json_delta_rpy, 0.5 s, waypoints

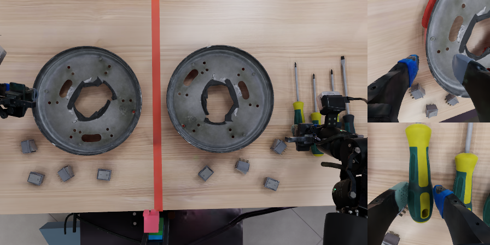R 274 -342 40, 20 16 -97, 1 -99 -17, 30. L 365 261 114, 20 -27 -94, -20 -95 23, 39. Camera 296 -39 808, 0 -4 -100, -2 -100 4

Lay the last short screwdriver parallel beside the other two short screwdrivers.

{"right": {"position": {"x": 6.0, "y": 1.9, "z": -14.0}, "rotation": {"roll": 0.4, "pitch": -0.3, "yaw": 0.1}, "grip": 0.48}, "left": {"position": {"x": -0.8, "y": -0.1, "z": 0.1}, "rotation": {"roll": 0.0, "pitch": 0.0, "yaw": 0.1}, "grip": 0.41}}
